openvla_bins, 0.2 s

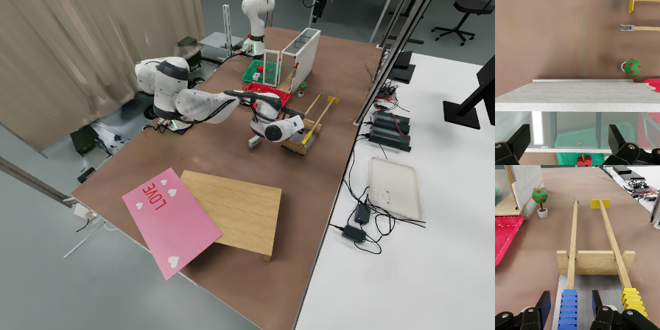R 265 -218 1095, 47 -25 85, 84 41 -34, 50. L 424 -887 1205, 2 58 81, -52 70 -49, 87. Camera 864, -2 -59 -81

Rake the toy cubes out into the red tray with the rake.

127 128 128 128 128 128 146 128 128 128 128 128 128 255
